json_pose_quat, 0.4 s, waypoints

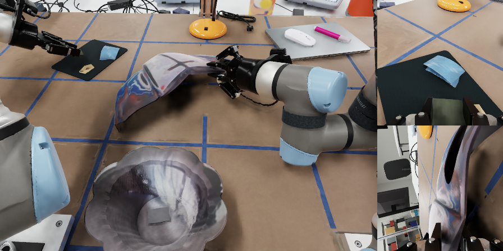R 507 -14 87, 67 66 -34, -33 -15 -93, 22. L 640 422 51, 43 -69 -59, -80 -59 10, 38. Camera -68 11 481, 68 5 -73, 6 -100 -1
{"right": {"position": [0.507, -0.014, 0.087], "rotation": [0.540, -0.735, 0.364, -0.189], "gripper": 0.022}, "left": {"position": [0.640, 0.422, 0.051], "rotation": [0.245, 0.806, -0.378, 0.384], "gripper": 0.038}}

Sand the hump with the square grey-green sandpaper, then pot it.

{"right": {"position": [0.506, -0.015, 0.085], "rotation": [0.538, -0.736, 0.366, -0.187], "gripper": 0.000}, "left": {"position": [0.637, 0.264, 0.079], "rotation": [0.310, 0.886, -0.187, 0.289], "gripper": 0.000}}
